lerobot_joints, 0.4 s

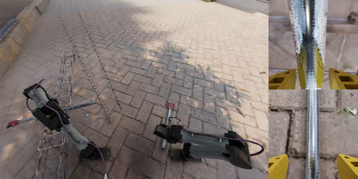R joints 65 65 34 -55 38 83, 160 -206 65, 58 -22 -78, -33 -94 1, 57. L joints 50 122 115 -87 -4 -60, 243 618 132, -10 -1 -100, 93 35 -9, 36. Camera -114 43 853, 63 0 -78, 1 -100 0
{"right_j1.pos": 65.3, "right_j2.pos": 65.3, "right_j3.pos": 33.6, "right_j4.pos": -54.9, "right_j5.pos": 38.5, "right_j6.pos": 83.4, "right_grip.pos": 61, "left_j1.pos": 50.1, "left_j2.pos": 121.6, "left_j3.pos": 115.0, "left_j4.pos": -87.2, "left_j5.pos": -4.0, "left_j6.pos": -60.4, "left_grip.pos": 39}

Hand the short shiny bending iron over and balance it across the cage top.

{"right_j1.pos": 63.9, "right_j2.pos": 65.9, "right_j3.pos": 32.3, "right_j4.pos": -51.9, "right_j5.pos": 38.1, "right_j6.pos": 81.9, "right_grip.pos": 60, "left_j1.pos": 50.2, "left_j2.pos": 120.7, "left_j3.pos": 116.4, "left_j4.pos": -88.4, "left_j5.pos": -3.9, "left_j6.pos": -60.2, "left_grip.pos": 40}
